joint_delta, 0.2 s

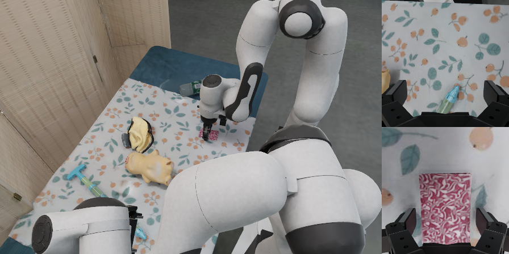R joints -14 13 16 -158 -23 170 156, 371 -200 19, 0 0 -100, -6 100 0, 67. L joints 54 6 -33 -121 -11 102 154, 439 364 240, -28 -36 -89, -14 93 -33, 85. Camera 220 535 1068, 18 -57 -80, -95 -30 0

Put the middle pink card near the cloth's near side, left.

R501501497494500506494501 L500500500500500500500501
